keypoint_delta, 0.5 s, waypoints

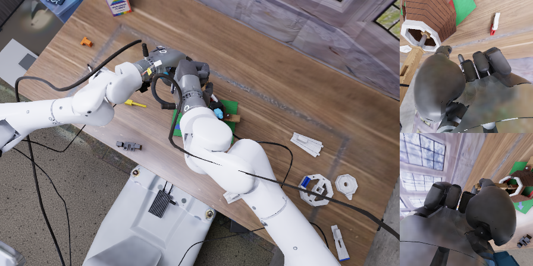R 17 630 288, 58 64 50, 63 3 -78, 12, tips -32 -156 234, -32 -175 235, -13 -152 139, 9 -147 136, 26 -157 126. L -38 763 356, 38 92 -11, 18 4 98, 23, tips -34 143 237, -34 174 237, -12 143 142, 9 141 144, 23 151 131. Camera 956, 0 97 23, 100 0 0

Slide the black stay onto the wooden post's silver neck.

R500500500507500491492500509i500500500 L369548410493501503497503511t500500500i500500500
